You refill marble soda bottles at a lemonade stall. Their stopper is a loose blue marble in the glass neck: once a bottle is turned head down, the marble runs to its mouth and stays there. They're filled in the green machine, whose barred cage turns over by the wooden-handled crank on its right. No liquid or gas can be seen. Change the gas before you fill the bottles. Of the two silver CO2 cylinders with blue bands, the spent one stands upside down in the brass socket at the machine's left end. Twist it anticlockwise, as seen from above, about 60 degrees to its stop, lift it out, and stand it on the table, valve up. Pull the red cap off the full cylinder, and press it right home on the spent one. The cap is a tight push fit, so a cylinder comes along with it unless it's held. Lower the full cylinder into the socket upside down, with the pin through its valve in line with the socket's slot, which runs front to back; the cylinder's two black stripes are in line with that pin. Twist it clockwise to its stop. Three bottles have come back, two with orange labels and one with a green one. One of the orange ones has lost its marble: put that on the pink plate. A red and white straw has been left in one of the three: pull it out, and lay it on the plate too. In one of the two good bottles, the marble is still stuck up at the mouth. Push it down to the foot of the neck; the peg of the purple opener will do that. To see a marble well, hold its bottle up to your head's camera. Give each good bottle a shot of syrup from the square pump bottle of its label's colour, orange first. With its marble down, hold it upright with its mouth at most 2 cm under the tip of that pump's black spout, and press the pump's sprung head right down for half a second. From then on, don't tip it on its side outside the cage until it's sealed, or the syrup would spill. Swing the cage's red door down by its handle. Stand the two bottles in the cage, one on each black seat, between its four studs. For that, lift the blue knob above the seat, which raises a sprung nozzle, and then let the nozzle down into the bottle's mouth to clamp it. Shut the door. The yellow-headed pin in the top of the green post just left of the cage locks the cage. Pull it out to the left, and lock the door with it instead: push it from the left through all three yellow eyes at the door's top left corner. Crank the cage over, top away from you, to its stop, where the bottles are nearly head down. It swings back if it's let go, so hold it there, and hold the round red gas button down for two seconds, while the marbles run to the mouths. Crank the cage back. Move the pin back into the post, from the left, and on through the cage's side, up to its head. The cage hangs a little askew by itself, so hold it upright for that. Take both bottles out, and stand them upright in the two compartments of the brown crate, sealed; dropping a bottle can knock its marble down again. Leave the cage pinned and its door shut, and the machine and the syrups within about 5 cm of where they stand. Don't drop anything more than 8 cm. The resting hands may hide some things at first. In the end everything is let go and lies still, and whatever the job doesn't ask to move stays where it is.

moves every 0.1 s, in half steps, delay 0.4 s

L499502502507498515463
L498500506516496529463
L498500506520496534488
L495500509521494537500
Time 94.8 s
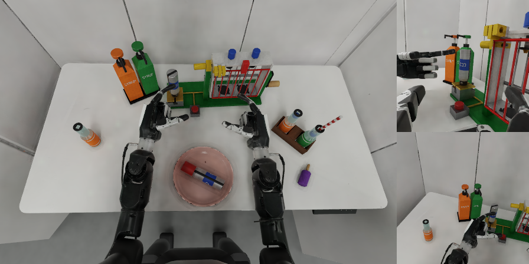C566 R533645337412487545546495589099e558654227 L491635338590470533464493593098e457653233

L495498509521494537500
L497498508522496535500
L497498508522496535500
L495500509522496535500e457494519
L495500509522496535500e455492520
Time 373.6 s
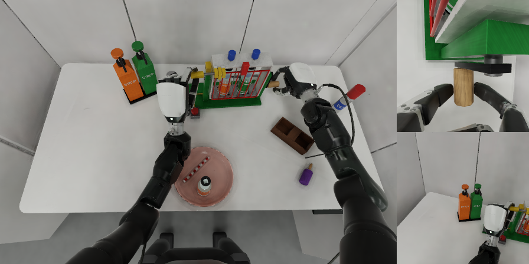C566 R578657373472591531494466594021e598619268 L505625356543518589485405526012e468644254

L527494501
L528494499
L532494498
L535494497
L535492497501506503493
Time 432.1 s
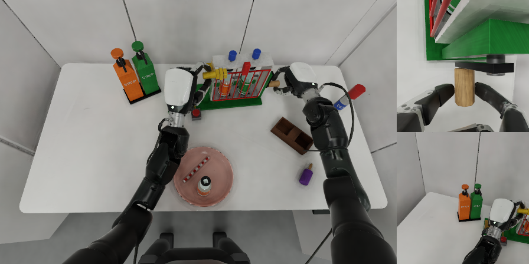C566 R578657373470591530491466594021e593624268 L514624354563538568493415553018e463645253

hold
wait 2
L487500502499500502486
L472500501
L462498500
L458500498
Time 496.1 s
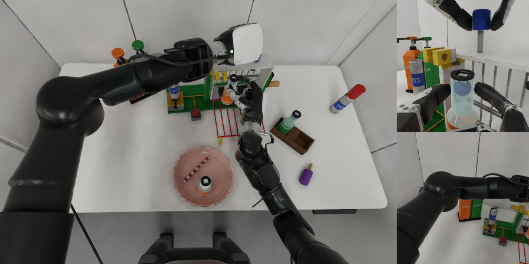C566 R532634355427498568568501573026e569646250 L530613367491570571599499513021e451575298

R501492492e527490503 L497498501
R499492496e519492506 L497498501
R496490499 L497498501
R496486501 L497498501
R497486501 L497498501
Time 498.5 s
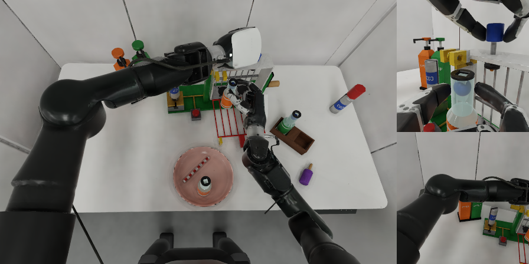C566 R531633351421498561561500579026e578644250 L530616367492570571599499513021e451577298

hold
hold
L500500500500500500527
L500500500500500500527
L499500502500500500514
L499500502500500500505
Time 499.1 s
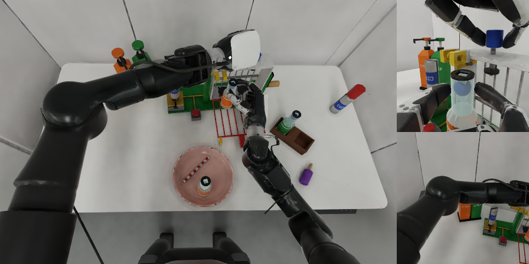C566 R531633351421498561561500579026e578644250 L530618367492570571599499513021e451578298

hold
hold
hold
L501488490
L502474482
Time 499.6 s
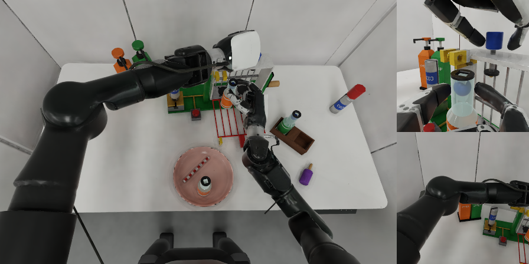C566 R531633351421498561561500579026e578644250 L530618366492570571599499512036e451578298

L503458472
L507442467
L505456479
L503478492
L497494501
L497498503
hold
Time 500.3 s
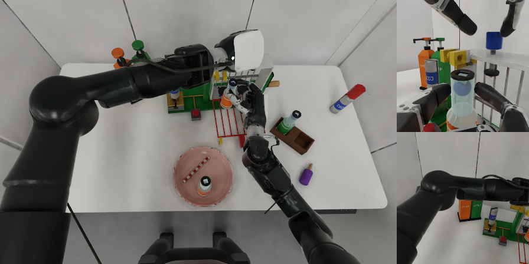C566 R531633351421498561561500579026e578644250 L530612361491571570599501512036e448574298

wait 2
R513494475 L475494485503502499500
R524486447 L453488469505504498500
R531486434 L438488464506506496500
R545498437e564492454 L433494467505506498500
R554508442e572484455 L431500468505504498500
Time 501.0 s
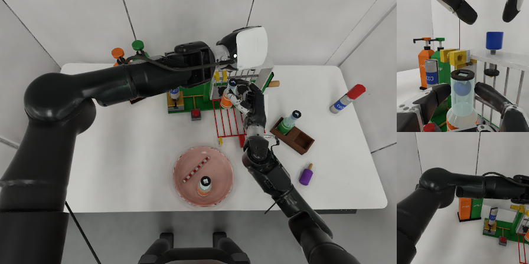C566 R531632351421498561561500579026e579644249 L530610360492570571599499511036e446573298

R561508447499502497490 L433502468505504498500
R538508462 L455504478
R540508465 L452504479502502501500
R550504460e555476457 L445502477504502499500
R565504453e564470448 L436506470504504499500
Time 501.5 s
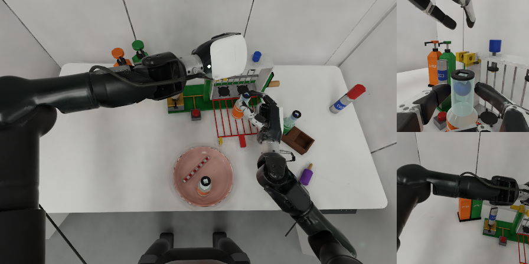C566 R543630336422498562562499578026e591642238 L515607351497566575600496507036e428572295

R543508466 L453508482
R545506469498502499490 L451508481502500501500
R552498465 L447504476506502502500
R567496459 L437508468
R550502473 L454508480e455514472
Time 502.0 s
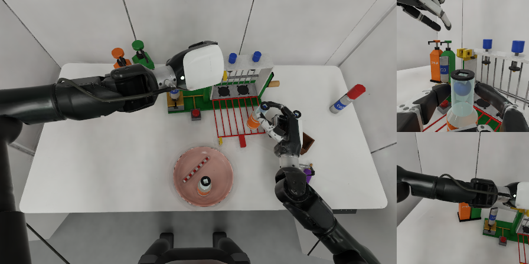C566 R553630328423498563563499577026e602638229 L504608347499565576600496505036e416573290

R547504474497502497490 L453506482502500501500e455516470
R555498470 L447506476504502499500
R571494465500502500490 L434510469504502501500
R553500476 L450508479
R552506484496504499490 L452508479501500503500
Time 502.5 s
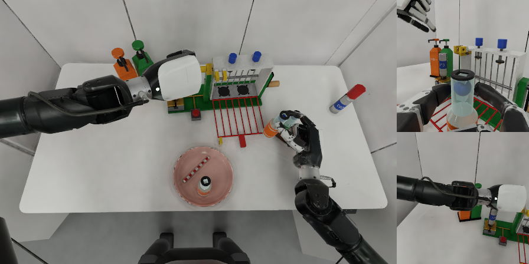C566 R565629321423498564564500577026e611632218 L493609342499562578600497504036e404574283

R563504488 L447506476503502503500
R579500485497504497490 L437508468503502503500
R558502490498504495490 L452508479
R553508506 L453510477501500503500
R556510517498502499490 L452508475
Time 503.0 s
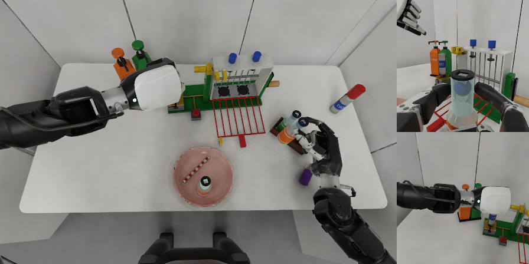C566 R577628316424497565565500576026e617625211 L482609337499560580600497503036e395574276

R563510520497506497490 L448510474501500503500
R555506519499506497490e498504499 L452510479
R532500513e491512497 L471508486501500503500
R520512509 L488504492
R513526506 L498504495
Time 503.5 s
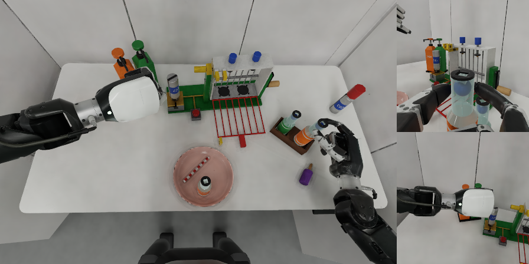C566 R591629316425499567567501575026e622619207 L470610331499558582600498502036e386573267

R511526506 L501502496
R509520505
R504516506e482524498
R504516506e480526497
R509518505499502502490
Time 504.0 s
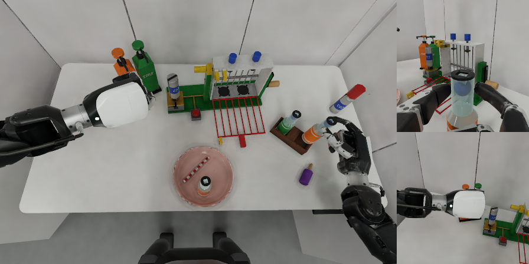C566 R598631318427500568568500573026e621620207 L465611329498557582600499503036e383572262

R509518505
R505510504
R501504503
hold
hold
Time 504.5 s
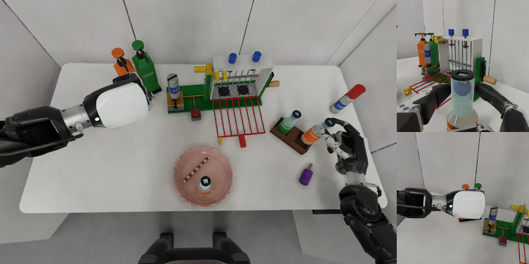C566 R599635319427500568568500573026e618624207 L465611329498557582600499503036e383572262

hold
R497518503
R494534504
R494530504
R497530501
R497528501e472528497
R500526500e470530496
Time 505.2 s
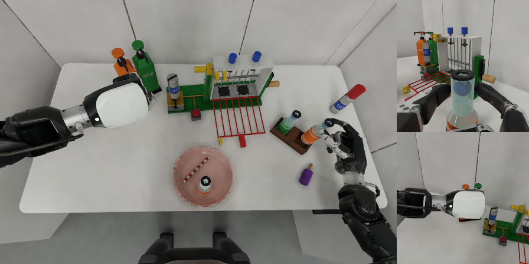C566 R600638320427500568568499573026e617626208 L465611329498557582600499502036e383572262

R502526501
R504524499
R504516501
R500512500
R497512501e476520496
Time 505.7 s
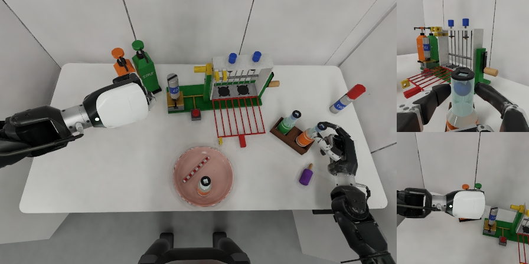C566 R598644320426500568568500574026e612630208 L465611329498557582600499502037e383572262

R497516501e473524497
R502518501
R504514499
R502504501
hold
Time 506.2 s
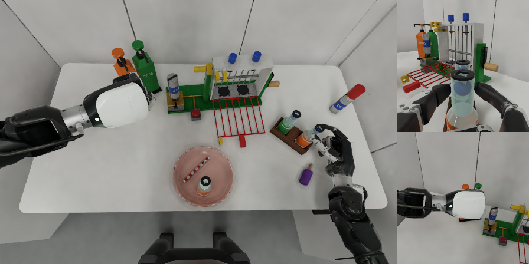C566 R599647320426500568568500574026e609633208 L465611329498557582600499502037e383572262

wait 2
R502502501498502499527
R502502501498502499527
R498502499498500499519
R501506498498500499506
R501506498
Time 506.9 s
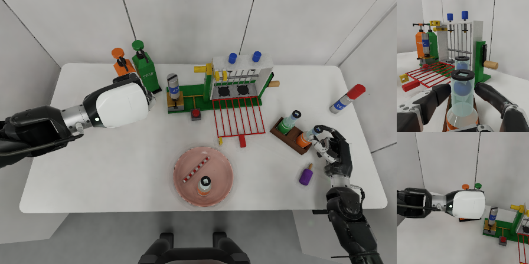C566 R599649320427500568568500573027e607635208 L465611329498557582600499502037e383572262

R501506498
R501504498
R513502487
R525500477
R524500479
R524498481e494502481
R519496481e489506482
